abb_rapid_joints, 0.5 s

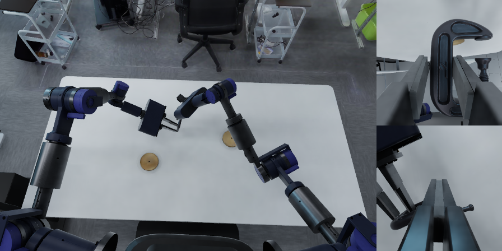R joints 154 -97 -105 -56 23 88 -16, 610 69 196, 30 41 -86, 81 -59 0, 0. L joints -14 81 -104 67 -63 57 -38, 548 88 112, -13 -87 -48, 97 -20 11, 23. Camera 17 15 1236, 44 1 -90, 5 -100 1
T_ROB_R: MoveAbsJ [153.9,-96.8,-104.9,-55.9,23.0,88.5,-16.5], vmax, fine, tool0;
T_ROB_R: g_MoveTo 0.0;
T_ROB_L: MoveAbsJ [-13.6,81.5,-103.7,66.5,-63.0,56.7,-38.5], vmax, fine, tool0;
T_ROB_L: g_MoveTo 22.6;

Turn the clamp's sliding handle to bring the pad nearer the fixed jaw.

T_ROB_R: MoveAbsJ [150.1,-94.9,-104.8,-62.9,23.5,91.8,-16.4], vmax, fine, tool0;
T_ROB_L: MoveAbsJ [-13.6,81.5,-103.7,66.3,-63.0,56.7,-38.5], vmax, fine, tool0;
T_ROB_L: g_MoveTo 0.0;
